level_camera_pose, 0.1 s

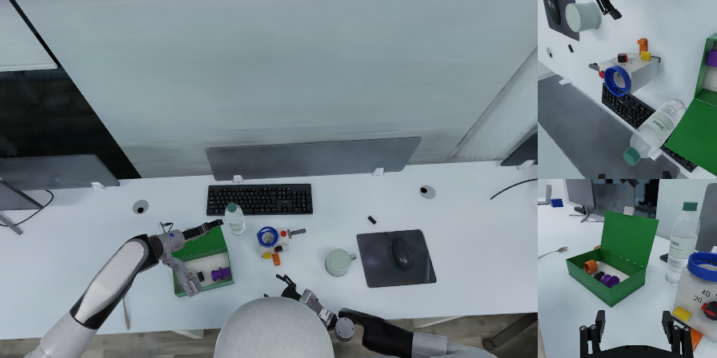R -8 1130 230, -84 13 53, 54 1 84, 68. L -202 964 379, 53 67 51, -72 68 -15, 68. Camera 1252, -2 87 50, 100 2 0
R498783307416513553554501584068 L450741345553567551428568485068

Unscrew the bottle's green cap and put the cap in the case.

R498783307417513553554501584069 L448740347552569550421561498069
